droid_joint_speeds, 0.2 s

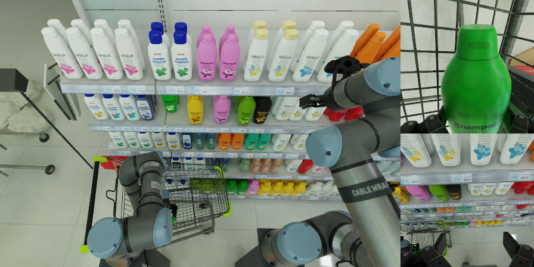R joints -72 -53 -112 -77 81 17, 376 -369 422, 49 -1 -87, -3 -100 0, 88. L joints -76 -211 -81 2 103 88, 234 289 -692, -38 13 -91, -90 -26 34, 78. Camera -124 -7 1001, 55 2 -83, 3 -100 -1

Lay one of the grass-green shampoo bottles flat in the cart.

[0.00, 0.00, 0.00, 0.00, 0.00, 0.00, 0.00, 0.01, 0.00, -0.01, 0.02, -0.02, 0.02, 0.00]
